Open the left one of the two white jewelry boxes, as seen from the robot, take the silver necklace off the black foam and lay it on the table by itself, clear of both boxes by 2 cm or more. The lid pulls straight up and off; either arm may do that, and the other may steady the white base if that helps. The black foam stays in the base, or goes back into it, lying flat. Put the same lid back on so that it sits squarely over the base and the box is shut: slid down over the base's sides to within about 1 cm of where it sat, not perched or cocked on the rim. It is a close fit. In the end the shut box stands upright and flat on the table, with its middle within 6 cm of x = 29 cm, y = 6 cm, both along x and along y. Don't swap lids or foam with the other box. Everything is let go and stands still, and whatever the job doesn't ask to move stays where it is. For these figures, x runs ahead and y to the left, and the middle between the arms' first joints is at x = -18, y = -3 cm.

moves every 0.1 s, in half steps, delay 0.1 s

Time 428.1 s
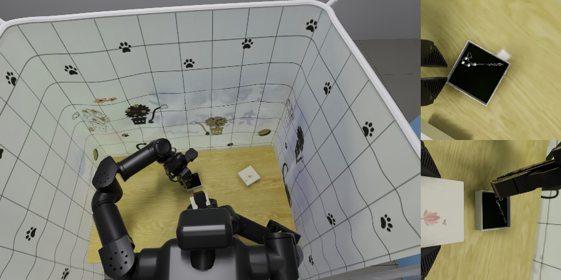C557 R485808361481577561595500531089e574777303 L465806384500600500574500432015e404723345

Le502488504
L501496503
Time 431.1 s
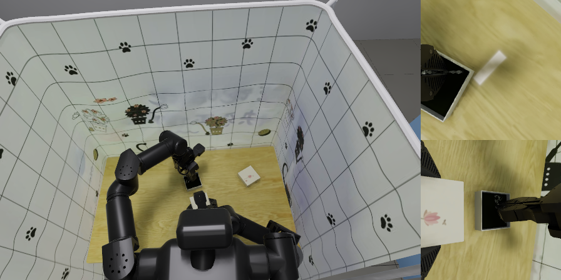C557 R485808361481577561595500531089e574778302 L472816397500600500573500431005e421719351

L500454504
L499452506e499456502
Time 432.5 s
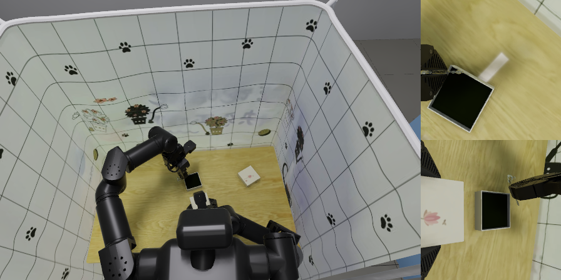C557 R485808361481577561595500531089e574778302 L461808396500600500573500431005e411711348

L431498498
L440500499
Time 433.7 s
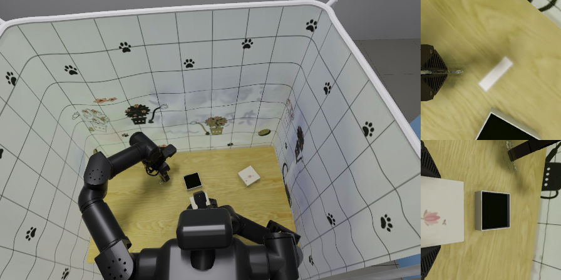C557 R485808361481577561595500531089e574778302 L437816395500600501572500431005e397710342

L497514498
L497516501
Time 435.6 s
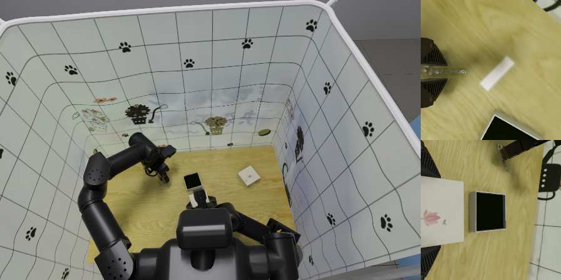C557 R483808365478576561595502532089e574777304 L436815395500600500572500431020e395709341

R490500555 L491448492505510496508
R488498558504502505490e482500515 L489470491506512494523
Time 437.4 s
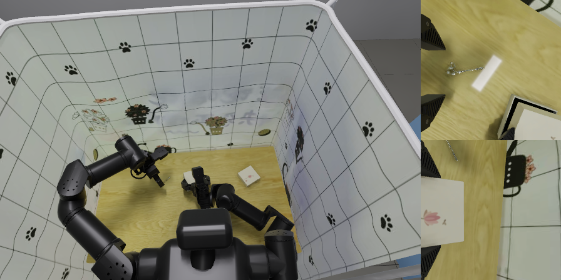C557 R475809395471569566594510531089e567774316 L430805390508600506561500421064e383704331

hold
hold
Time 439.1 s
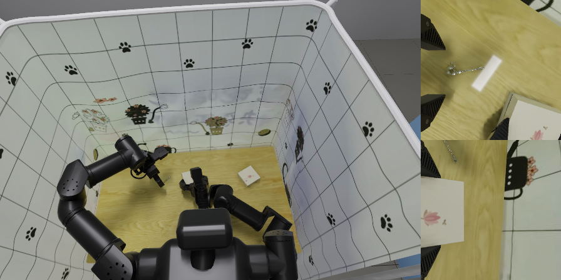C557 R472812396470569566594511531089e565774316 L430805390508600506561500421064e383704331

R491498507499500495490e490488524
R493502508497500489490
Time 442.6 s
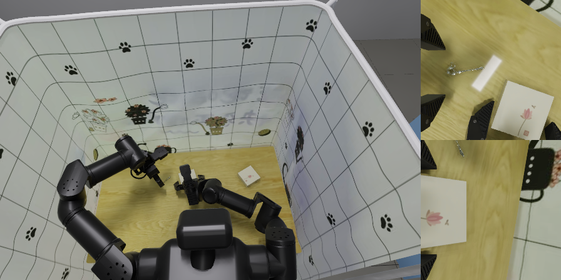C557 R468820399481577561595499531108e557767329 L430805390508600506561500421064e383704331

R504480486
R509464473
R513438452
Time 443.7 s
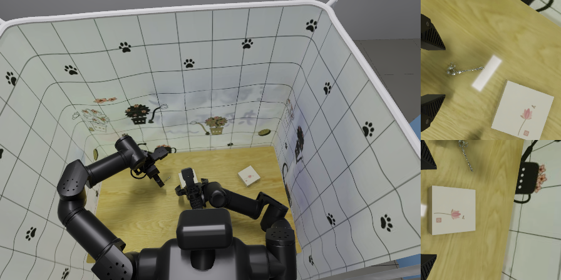C557 R473802385482577561595498530107e563767328 L430805390508600506561500421064e383704331

hold
hold
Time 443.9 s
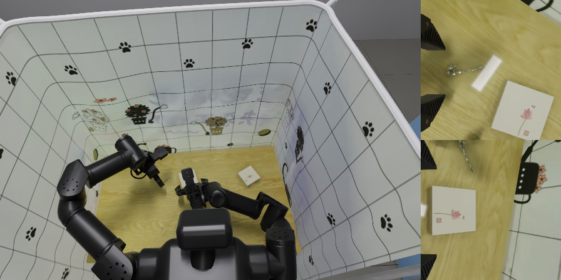C557 R473802385482577561595499531107e563767328 L430805390508600506561500421064e383704331

hold
hold
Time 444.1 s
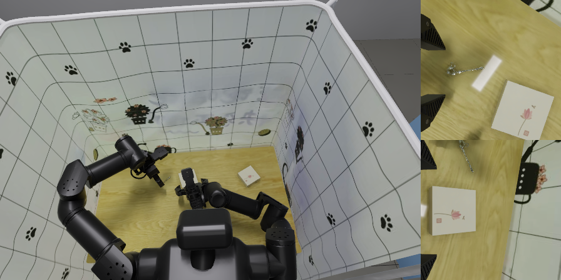C557 R473802385482577561595499531107e563767328 L430805390508600506561500421064e383704331

hold
hold
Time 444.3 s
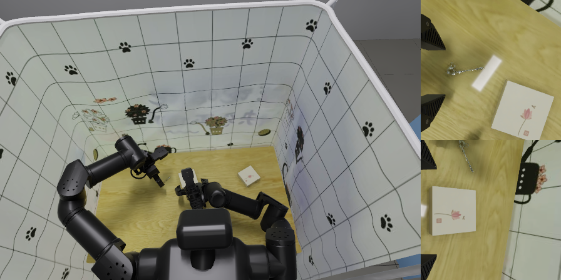C557 R472802385482577561595499531107e563767328 L430805390508600506561500421064e383704331

hold
hold
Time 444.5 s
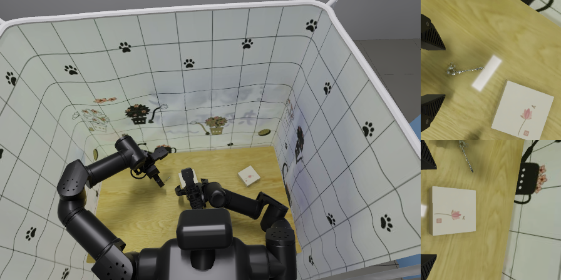C557 R472802385482577561595499531107e563767328 L430805390508600506561500421064e383704331

hold
hold
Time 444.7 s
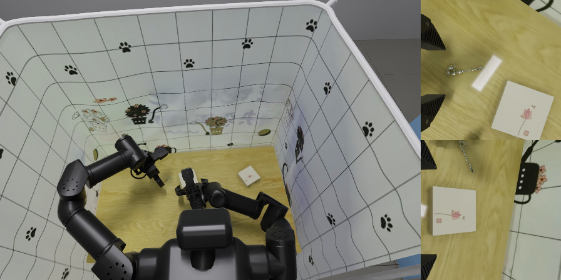C557 R472802385482577561595499531107e563767328 L430805390508600506561500421064e383704331

done
